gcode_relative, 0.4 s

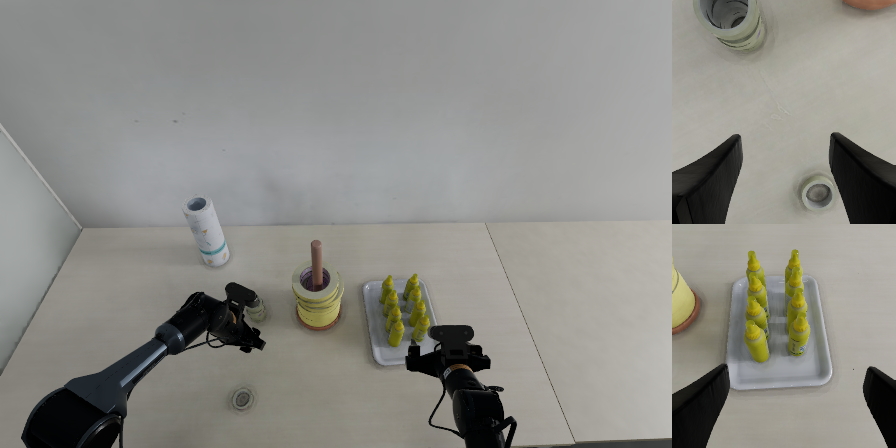R 217 -303 204, 76 -5 -65, -4 -100 3, 99. L 289 142 119, 21 -11 -97, -47 -88 0, 62. Camera -92 -54 963, 66 -4 -75, -4 -100 2

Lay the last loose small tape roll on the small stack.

T1 G91 G1 X0.0 Y0.0 Z0.0 A0.0 B0.0 C0.0 S99.7
T2 G91 G1 X-83.2 Y8.0 Z-26.9 A-1.9 B-2.7 C-7.1 S62.8
